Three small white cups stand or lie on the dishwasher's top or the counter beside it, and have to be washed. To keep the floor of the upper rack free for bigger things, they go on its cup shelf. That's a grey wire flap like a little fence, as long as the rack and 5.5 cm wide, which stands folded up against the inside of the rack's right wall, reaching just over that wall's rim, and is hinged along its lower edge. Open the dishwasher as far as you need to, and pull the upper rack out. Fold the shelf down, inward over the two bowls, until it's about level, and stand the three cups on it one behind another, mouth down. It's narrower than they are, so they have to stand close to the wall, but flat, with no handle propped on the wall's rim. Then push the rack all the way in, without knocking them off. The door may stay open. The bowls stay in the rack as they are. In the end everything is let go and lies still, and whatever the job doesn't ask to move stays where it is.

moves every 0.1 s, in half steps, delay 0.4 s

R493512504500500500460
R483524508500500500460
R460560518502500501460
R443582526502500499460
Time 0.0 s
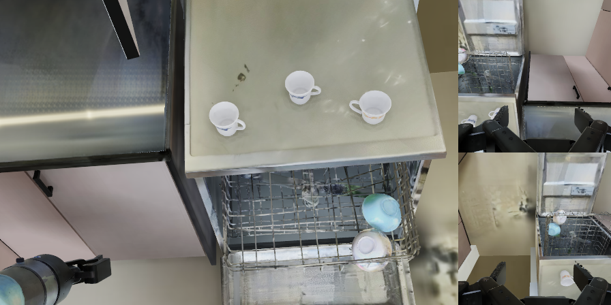C560 R592757344497589546400498498088 L406751339499586551400500497088

R424612535502500499460
R419618538502500499460
R415628538502500501464
R415626538502500501479
R415626538502500501493
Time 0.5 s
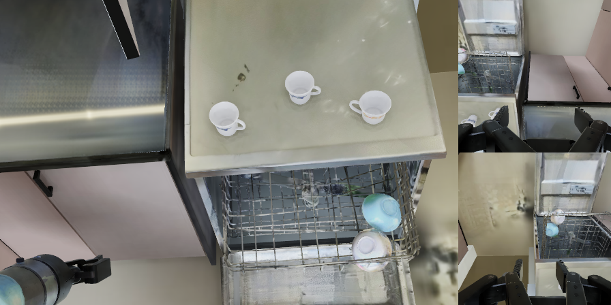C560 R584768348498588547400498498041 L406751339499586551400500497088

R415626538
R415626538502500499500
R415626538
R413628538504500499500
R415628538
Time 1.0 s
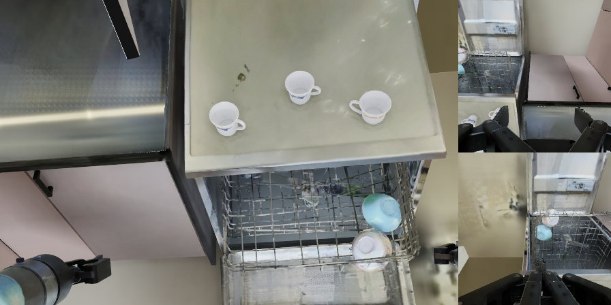C560 R566796356498587549400499498000 L406751339499586551400500497088

R413628538
R415626538502500501500
R415628538
R416626541504500499500
R414626540
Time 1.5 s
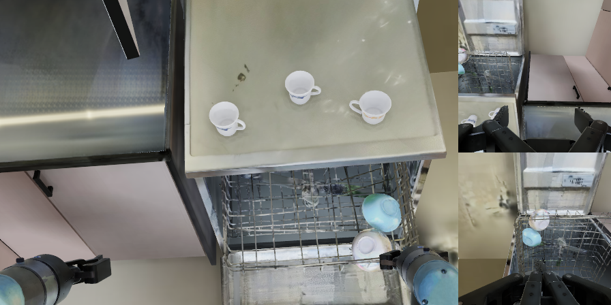C560 R546824365498586551400499498000 L406751339499586551400500497088

R415626538
R415626538502500499500
R415626538
R419618536504500499500
R426608535
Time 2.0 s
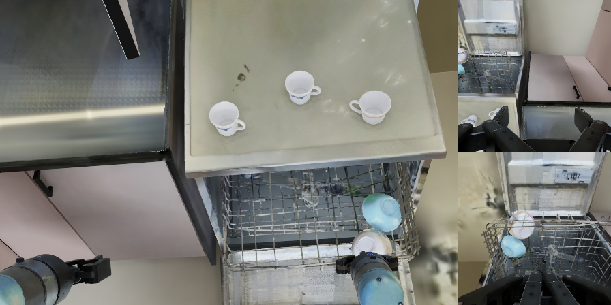C560 R527853374499585553400499498000 L406751339499586551400500497088

R447578525
R464554517
R486522506
R491510504
hold
